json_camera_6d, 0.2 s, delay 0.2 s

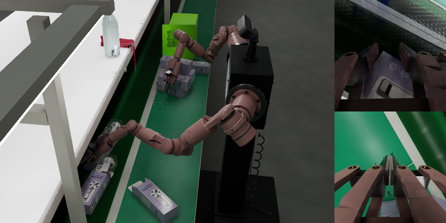R -6 -130 2259, -31 91 28, -78 -42 48, 2. L -420 236 1839, -77 52 36, -21 -75 63, 38. Camera 1291, 0 -83 -56
{"right": {"position": [-0.006, -0.130, 2.259], "rotation": [-0.548, 0.069, -0.834, -0.775, -0.416, 0.475], "gripper": 0.002}, "left": {"position": [-0.420, 0.236, 1.839], "rotation": [-0.596, -0.408, -0.692, -0.213, -0.750, 0.626], "gripper": 0.038}}

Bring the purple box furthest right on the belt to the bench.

{"right": {"position": [-0.005, -0.113, 2.252], "rotation": [-0.494, 0.045, -0.868, -0.816, -0.369, 0.446], "gripper": 0.001}, "left": {"position": [-0.413, 0.222, 1.858], "rotation": [-0.603, -0.398, -0.691, -0.216, -0.753, 0.622], "gripper": 0.037}}
